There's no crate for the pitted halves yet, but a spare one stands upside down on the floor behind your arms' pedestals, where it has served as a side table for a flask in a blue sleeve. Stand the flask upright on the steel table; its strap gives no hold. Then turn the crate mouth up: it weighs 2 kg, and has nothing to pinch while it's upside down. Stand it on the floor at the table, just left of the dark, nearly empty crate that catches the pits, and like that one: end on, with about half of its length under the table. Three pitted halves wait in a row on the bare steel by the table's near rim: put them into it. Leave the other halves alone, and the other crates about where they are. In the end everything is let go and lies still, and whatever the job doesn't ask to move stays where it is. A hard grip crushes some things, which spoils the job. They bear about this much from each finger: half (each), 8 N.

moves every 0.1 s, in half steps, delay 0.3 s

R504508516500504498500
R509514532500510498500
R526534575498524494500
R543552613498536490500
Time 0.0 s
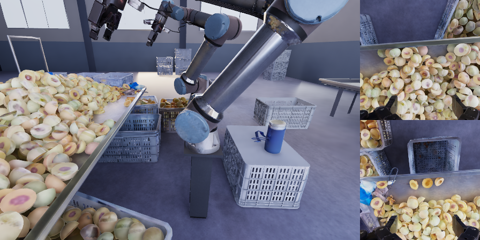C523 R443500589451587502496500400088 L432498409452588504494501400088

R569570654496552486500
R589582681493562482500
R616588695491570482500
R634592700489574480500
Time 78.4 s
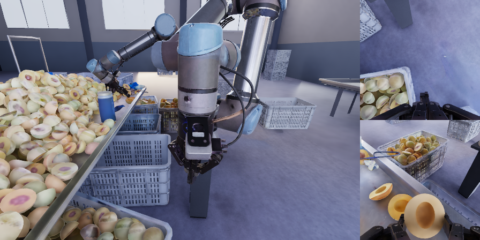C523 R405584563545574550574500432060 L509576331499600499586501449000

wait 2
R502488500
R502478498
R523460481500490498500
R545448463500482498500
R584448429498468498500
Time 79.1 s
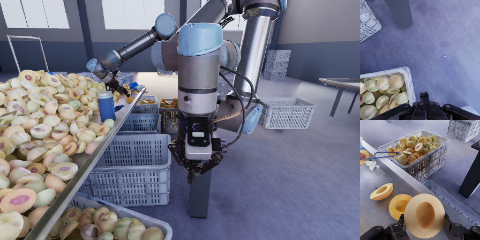C523 R405583563545574550574501432060 L509576331499600499586501449000

R619456402498454498500
R642464378498444498500
R656470361498438500500
R655478345500434500500
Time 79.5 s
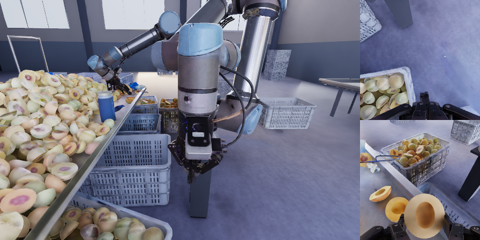C523 R409577559542574552578501437060 L509576331499600499586501449000

R651484333500434500500
R635490320500434500500
R622496310500436498500
R606506301498436498500
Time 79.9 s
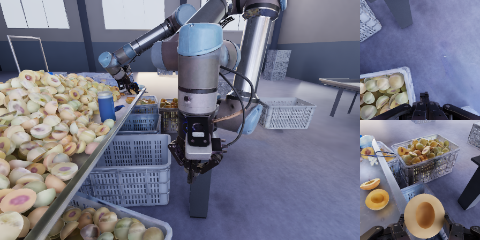C523 R429573540525575561592500462060 L509576331499600499586501449000

R592512295498438498500
R582538295498442498500
R574564298498444498500
R565610328496456498500
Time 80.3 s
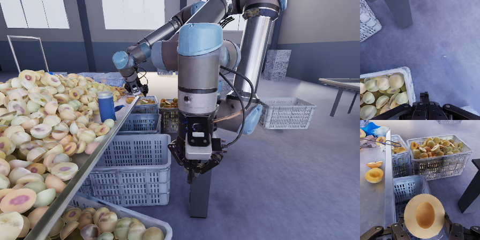C523 R442572517508575566599500488060 L509576331499600499586501449000

R556650358494464500500
R543688407492478498500
R532712447492488498500
R523728479492496498500
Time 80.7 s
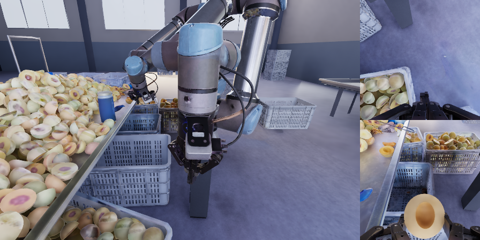C523 R450581494494576565600500510060 L509576331499600499586501449000

R518736501492502498500
R514740512492506498500
R513742520492508498500
R511742522492508498500
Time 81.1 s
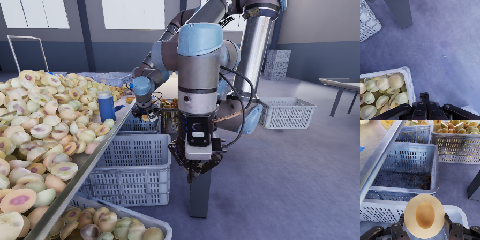C523 R454606487491578561599500514060 L509576331499600499586501449000

R511742524492508496500
R509740522492506496500
R507738522494506496500
R484728510496494498500
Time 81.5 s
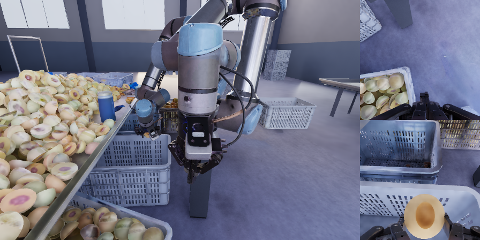C523 R454635489493581559599501511060 L509576331499600499586501449000

R462716499496484498500
R431688484500468500500
R405664473502456500500
R385636461504446502500
